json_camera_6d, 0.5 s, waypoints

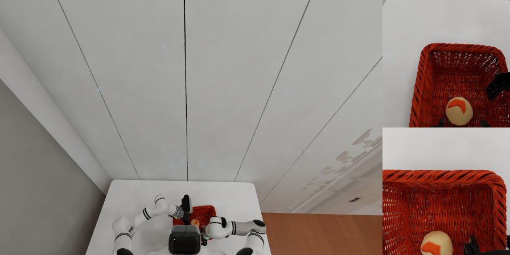R 67 687 1066, -16 66 74, 12 75 -65, 51. L -8 593 1098, 40 62 68, 11 70 -71, 61. Camera 1320, 1 -69 -73
{"right": {"position": [0.067, 0.687, 1.066], "rotation": [0.980, 0.015, 0.197, 0.118, 0.755, -0.645], "gripper": 0.051}, "left": {"position": [-0.008, 0.593, 1.098], "rotation": [0.909, -0.359, -0.212, 0.112, 0.700, -0.705], "gripper": 0.061}}

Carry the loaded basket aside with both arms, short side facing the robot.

{"right": {"position": [0.076, 0.685, 1.067], "rotation": [0.979, 0.024, 0.202, 0.115, 0.756, -0.644], "gripper": 0.050}, "left": {"position": [-0.027, 0.547, 1.133], "rotation": [0.958, -0.263, -0.110, 0.103, 0.680, -0.726], "gripper": 0.050}}
